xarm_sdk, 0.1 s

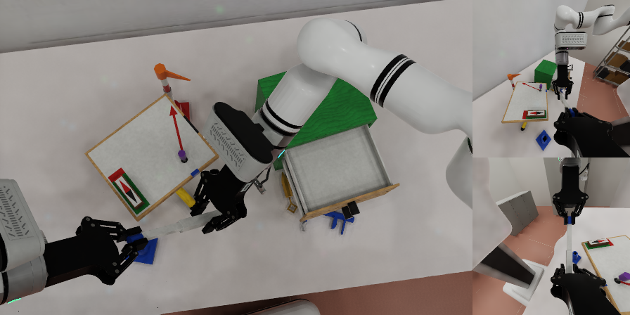R 283 36 202, -38 61 -69, 91 36 -18, 26. L 264 131 282, 14 -71 -69, -92 -36 18, 12. Camera 171 13 935, 25 -6 -97, -23 -97 0
right.set_servo_cartesian([283.4, 36.2, 201.8, -165.6, -44.2, 101.5])
right.set_gripper_position(355)
left.set_servo_cartesian([263.5, 130.7, 282.0, 165.7, -44.5, -58.5])
left.set_gripper_position(161)

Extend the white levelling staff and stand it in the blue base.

right.set_servo_cartesian([291.7, 24.2, 215.3, -165.8, -44.3, 101.6])
right.set_gripper_position(373)
left.set_servo_cartesian([263.5, 130.7, 282.0, 165.6, -44.5, -58.5])
left.set_gripper_position(0)
